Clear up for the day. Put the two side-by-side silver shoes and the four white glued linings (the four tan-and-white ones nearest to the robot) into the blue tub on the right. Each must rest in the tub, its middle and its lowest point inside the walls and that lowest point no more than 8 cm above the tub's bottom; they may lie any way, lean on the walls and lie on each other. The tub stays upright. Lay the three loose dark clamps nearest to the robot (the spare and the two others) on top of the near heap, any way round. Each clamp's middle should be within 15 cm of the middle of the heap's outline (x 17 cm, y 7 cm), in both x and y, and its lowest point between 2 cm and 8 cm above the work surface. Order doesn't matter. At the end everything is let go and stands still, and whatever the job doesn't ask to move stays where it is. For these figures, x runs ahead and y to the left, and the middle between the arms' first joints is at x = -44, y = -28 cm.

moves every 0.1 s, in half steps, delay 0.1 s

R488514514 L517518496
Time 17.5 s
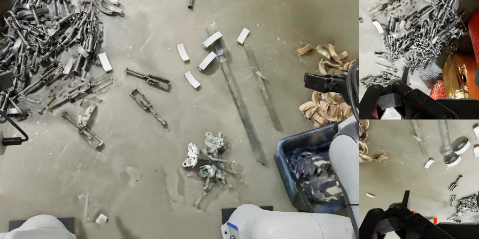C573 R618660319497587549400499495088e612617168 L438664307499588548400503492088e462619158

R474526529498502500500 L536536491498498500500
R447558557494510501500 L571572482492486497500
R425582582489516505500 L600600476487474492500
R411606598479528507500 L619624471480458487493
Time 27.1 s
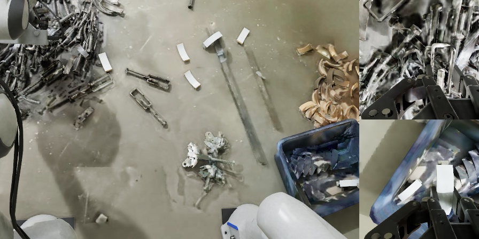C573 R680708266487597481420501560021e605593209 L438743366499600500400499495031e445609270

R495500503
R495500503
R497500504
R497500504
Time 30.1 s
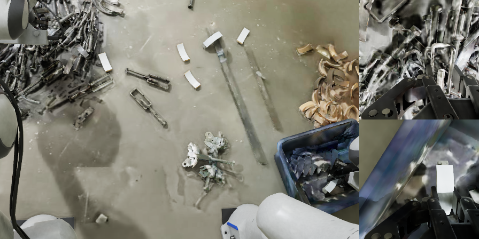C573 R678745264487597481420501560021e624592233 L438743366499600500400499495031e445609270

hold
hold
hold
hold
R500496500500498500514 L500500500500500498514
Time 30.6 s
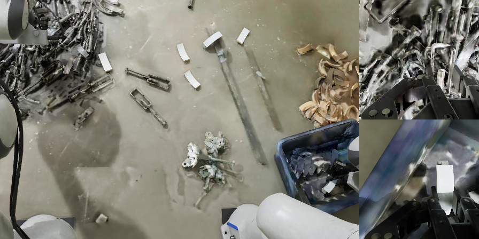C573 R677745264487597481420501560021e624592232 L438743366499600500400499495031e445609270

R500496498500498500513 L500498500500500498513
R500470498500500500513 L500476500500500498513
R500446498500500500507 L500452500500500498507
R494392499 L518426490
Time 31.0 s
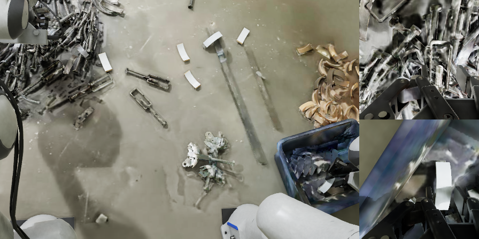C573 R678743264488598482419500559034e621592228 L438741366499600500400499496044e445607268

R492348503 L535408481
R471334532 L581420457498494498500
R451338562499506496500 L616438436498488498500
R417382597499508496500 L647466420498474498500
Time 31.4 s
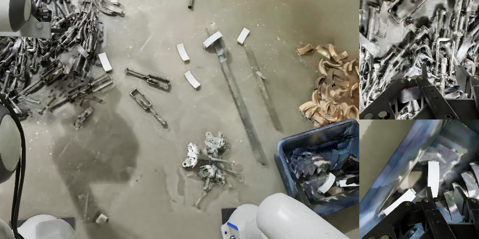C573 R675723268487598483419500558034e611592215 L446728363499600500400499494044e450602261

R391424628501510496500 L660482412498464498500
R374466643500512498500 L661494410500454498511
R371492649498512498500 L656498413502446498511
R371508649498514498507 L651504417504440499513
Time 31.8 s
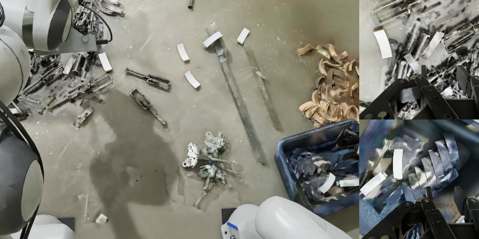C573 R659713287490599486420500560034e605593209 L472726350499600498403498474054e458597252

R379516654501516496507 L651508423504438499500
R382524659503518496511 L652514425505438497500
R383528663503518496505 L654520429505440497500
R381532665503520496507 L653528431505448497500
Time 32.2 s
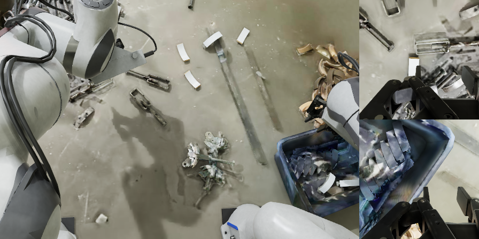C573 R640714308494599491423501564047e607592216 L495727337498600498416497447058e464595247

R379536668503520496500 L653536433505456497500
R376540670503520496500 L635558445505468497500
R374544670503518496500 L617582456505480497500
R370546671502518498500 L580594479503488496500
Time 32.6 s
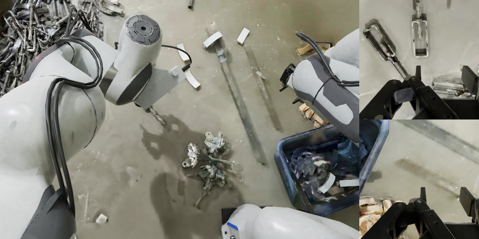C573 R624717331498600496427501569049e609591231 L516732325498600499427498432058e468596247

R370548671502518500500 L549598497501494496500
R370550671500516500500 L527572512501496494500
R372552671498514498500 L515546520503498494500
R372556673498512498500 L513524524
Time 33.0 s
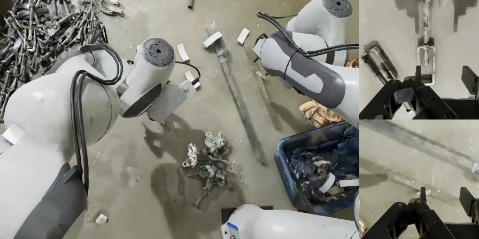C573 R606720353500600500431499573049e609594250 L521743322498600498428497430058e470598253

R370558673498510498500 L515512522
R380578658496508499500 L515508520
R391596642494508501500 L515508520
R423608600492506501500 L514508516
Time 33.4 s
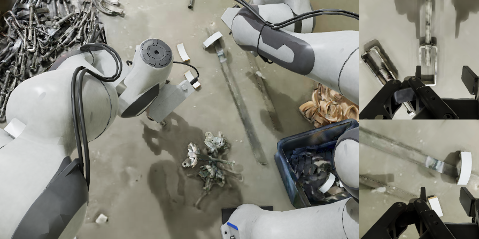C573 R589726375501600504433498574049e608602269 L521743323499600499428499430058e470599255

R450612566490506501500 L510510512
R472586536492506501500 L507508507
R483556522494506501500 L503506505
R486532516496506499500
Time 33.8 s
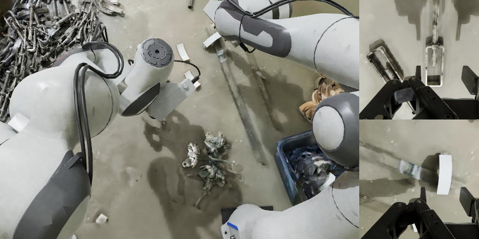C573 R584737382500600501433500574049e607610281 L523745325500600500428500430058e471600257

R484518512
R483516508 L498496500
R483520504496504499500 L498496498
R486520500 L498496498
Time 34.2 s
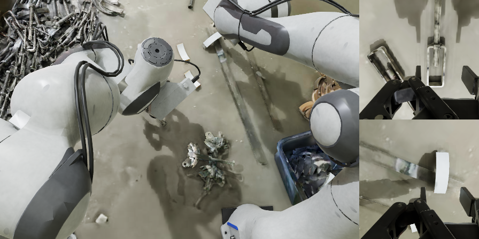C573 R584737383501600501434499575049e607611282 L523745325500600500428500430058e471600257

R490518499 L498496498
R496510499 L498496498
L498496498
R502496500 L498496498
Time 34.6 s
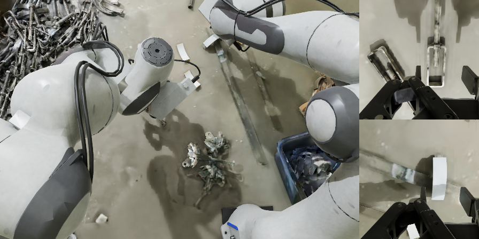C573 R582740383501600500434501576049e606613284 L523745325500600500428500430058e471600257

R502494498 L498496498
R502496498 L498496498
R501496496 L498496498
R501498496 L498496498
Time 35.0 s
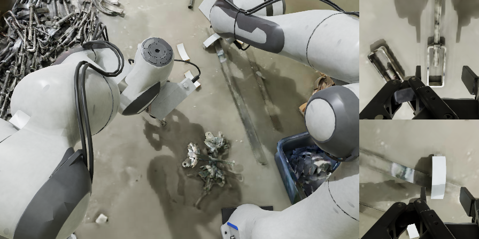C573 R582740384501600499435501576049e606613285 L523745325500600500428500430058e471600257

R501498496 L496498497
R501498496 L497498495
R501498496 L497500495
R501498496 L497500495
R501498496 L497502495
R499514494 L502522498498498502494
R499532494 L506540503498496502494
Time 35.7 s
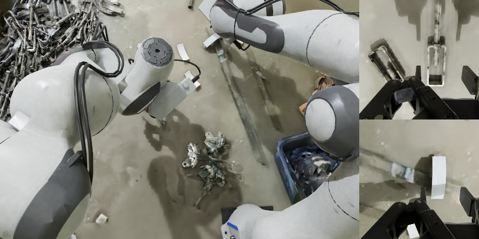C573 R582740384501600499435501576049e606613285 L523744325500600500428500430057e471600257

R497544493 L507552505498496500495
R496554497 L511560508
R495552505 L512556512
R497548510 L512548516
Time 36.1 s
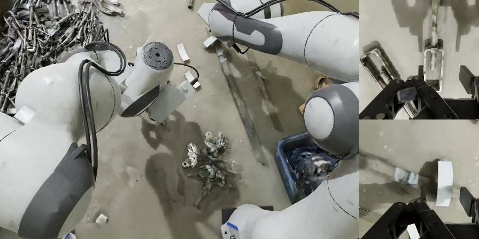C573 R583744382501600497434503575049e606614286 L522749324499600499429499429052e472602259

R496538512 L514534518
R498530512 L514522518
R498520514506502501500 L514516518
R498514514506502501500 L514514518
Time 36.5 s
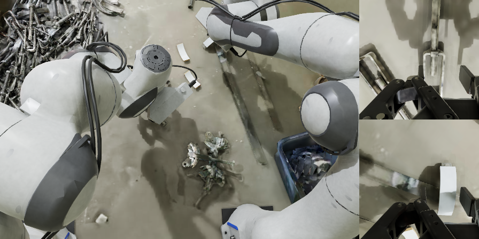C573 R582749381501600497434503575049e606616288 L522752323499600499430498429052e472603262

R500512514 L514514518
R500512512 L512514518
R500512512 L510514514
R499510510 L509512509
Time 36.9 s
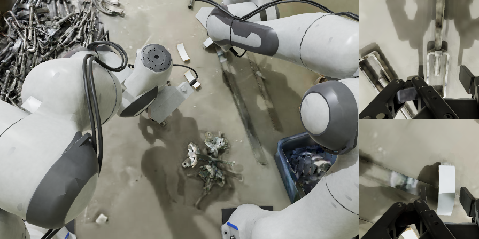C573 R582749382500600498434501575049e606616288 L523753325500600499430499429052e473604263

R497508506 L505508505
R498504502 L504504503
hold
L498496500
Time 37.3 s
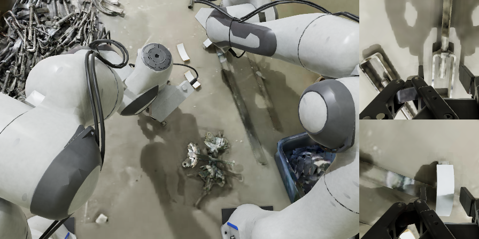C573 R582751383500600499435501576049e606617289 L524754326500600499430500429052e473605265

L498496500
L496496497
L496496497
L496496497
L496496497
L496496497
L496496497
R500498500500500500460 L496496497502500502460
R500498500500500500460 L498496498502500500460
